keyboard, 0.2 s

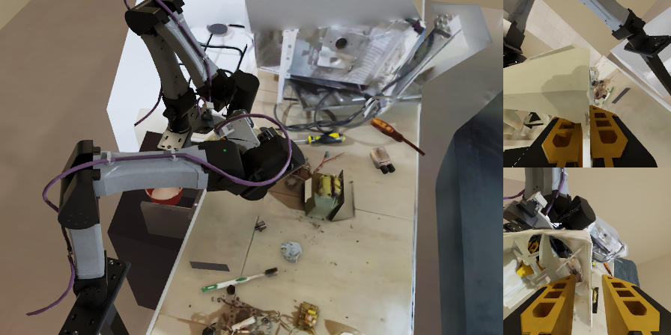R 26 733 688, 11 33 94, 79 -60 12, 30. L -57 833 713, -21 9 -97, -60 78 20, 5. Camera 1040, 1 77 64, 100 -1 0

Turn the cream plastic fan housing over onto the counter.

R> f1 x1 L> x5
